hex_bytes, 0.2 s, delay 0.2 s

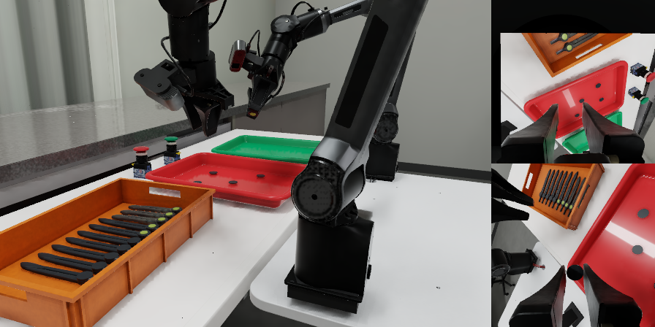R 17 108 828, -32 72 -62, -20 59 78, 20. L -74 114 670, 2 92 40, -70 -27 66, 31. Camera 293, 0 27 96, 100 0 0

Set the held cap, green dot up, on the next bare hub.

82070371F93B8ED874D9E69F8117DC76866D79FADC
